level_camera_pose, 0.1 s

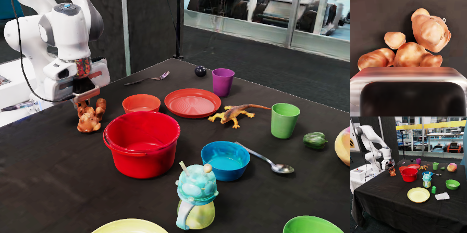R -276 476 888, 0 100 0, -67 0 -75, 17. Camera 530, 0 51 86, 100 -1 0
R431619472500600500433500425017

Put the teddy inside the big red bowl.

R431618472500600500433500425000
